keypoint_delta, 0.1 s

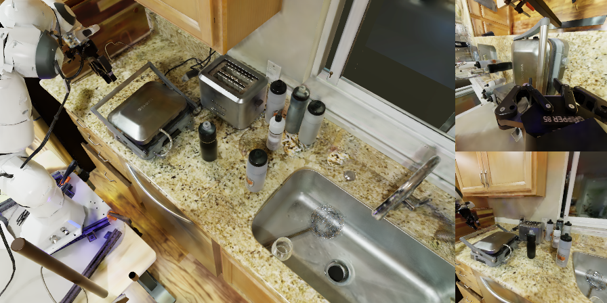R -471 975 958, 51 77 -39, -62 64 46, 55. Camera 1436, -1 84 54, 100 1 0

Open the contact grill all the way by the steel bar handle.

R502504496504497499499503503
